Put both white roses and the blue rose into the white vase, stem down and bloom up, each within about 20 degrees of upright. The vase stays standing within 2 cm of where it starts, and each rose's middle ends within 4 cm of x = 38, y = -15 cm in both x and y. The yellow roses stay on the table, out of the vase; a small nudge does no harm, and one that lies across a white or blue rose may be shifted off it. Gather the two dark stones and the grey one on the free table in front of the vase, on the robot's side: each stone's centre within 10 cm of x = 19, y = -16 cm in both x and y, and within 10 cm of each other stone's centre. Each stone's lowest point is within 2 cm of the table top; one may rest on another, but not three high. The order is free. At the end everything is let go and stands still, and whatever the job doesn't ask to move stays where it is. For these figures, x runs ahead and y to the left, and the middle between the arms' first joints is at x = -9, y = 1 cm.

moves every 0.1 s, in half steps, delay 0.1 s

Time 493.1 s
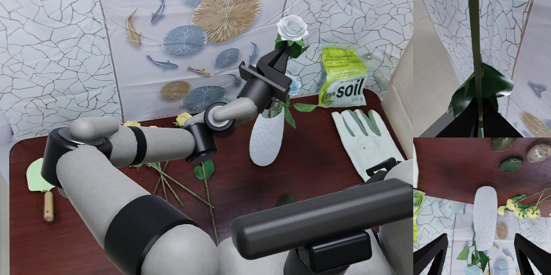C557 R583737381455572553424500435069e628626323 L544675423555465576418491556004e459651344

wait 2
L500518500
L500538500
L501562498
L501580496
L503570495
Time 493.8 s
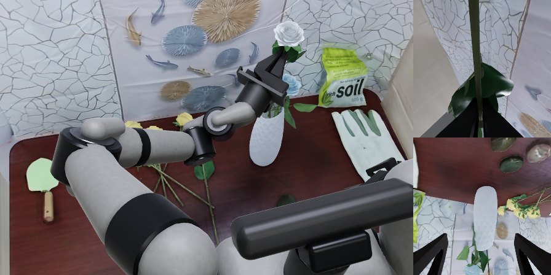C557 R583737381455572553424500435069e628626323 L543682424555464576417491555004e463654346

L503564495
L502570494
L499582496
L502560494
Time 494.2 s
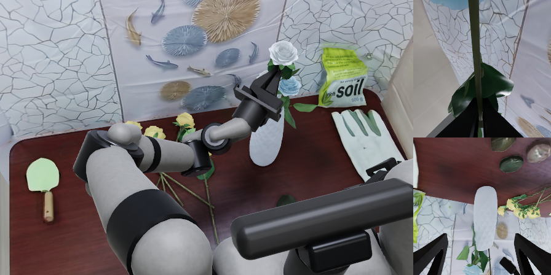C557 R583737381455572553424500435069e628626323 L542695424555464575417490555004e469661348

L502556494
L499566496
L498584493
L504566486496504499497
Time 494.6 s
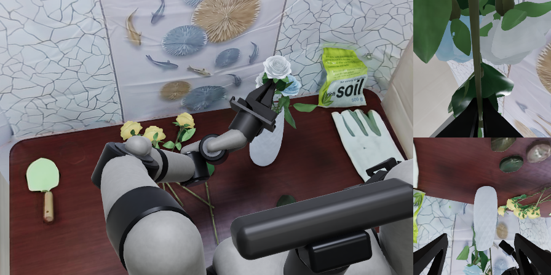C557 R583737381455572553424500435069e628626323 L540706425554463576417490554004e474670348

L505560489
L502566494e544554491
L496566499e549552488
L506562491
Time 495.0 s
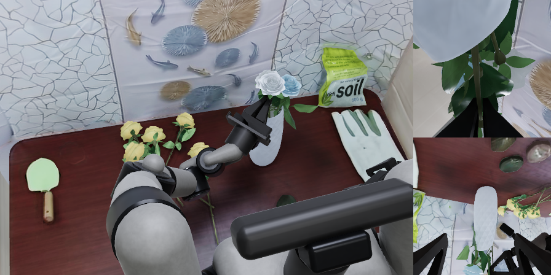C557 R583737381455572553424500435069e628626323 L539719424555464575417490556004e480681347

L507550496
L502534499496500499517
L503518495496500499517
L503504495498500499515
